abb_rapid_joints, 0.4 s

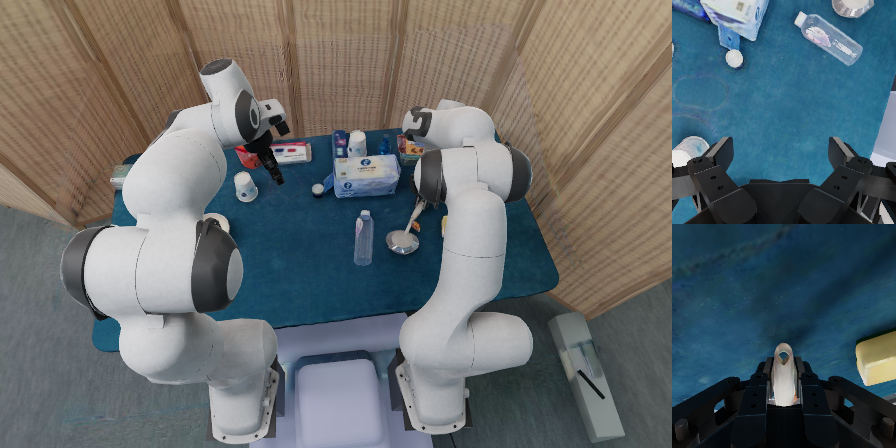R joints -2 45 -8 -92 13 99 -28, 523 -300 36, -57 22 -79, -51 -85 13, 18. L joints 4 -9 -10 -129 -17 117 25, 475 149 294, -7 -24 -97, -92 -37 15, 85. Camera -186 15 1154, 50 -2 -87, -4 -100 0
T_ROB_R: MoveAbsJ [-2.5,44.9,-8.0,-91.9,12.5,99.1,-27.5], vmax, fine, tool0;
T_ROB_R: g_MoveTo 17.9;
T_ROB_L: MoveAbsJ [4.3,-9.0,-10.3,-129.1,-17.4,116.8,24.9], vmax, fine, tool0;
T_ROB_L: g_MoveTo 84.7;

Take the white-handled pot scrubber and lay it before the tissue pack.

T_ROB_R: MoveAbsJ [-2.5,45.0,-8.0,-91.8,12.4,99.1,-27.3], vmax, fine, tool0;
T_ROB_R: g_MoveTo 0.3;
T_ROB_L: MoveAbsJ [4.2,-8.9,-10.3,-128.8,-17.4,116.8,24.9], vmax, fine, tool0;
T_ROB_L: g_MoveTo 84.8;
